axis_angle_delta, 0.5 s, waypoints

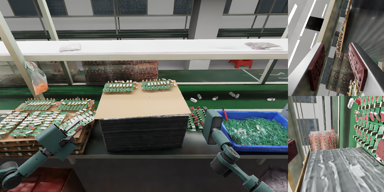R 729 -324 191, 98 -3 -22, -22 1 -98, 85. L 608 309 253, 78 -59 20, 4 -26 -96, 24. Base. Camera 157 1 715, 83 1 -56, 0 -100 -1

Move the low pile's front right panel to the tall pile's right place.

right position: 0.0 0.0 0.0; rotation: 0.15 -0.86 0.49 0.1; gripper: 8.6
left position: -2.8 10.3 -7.5; rotation: 0.93 0.20 0.32 15.9; gripper: 2.3
base: 0.0 0.0 0.0
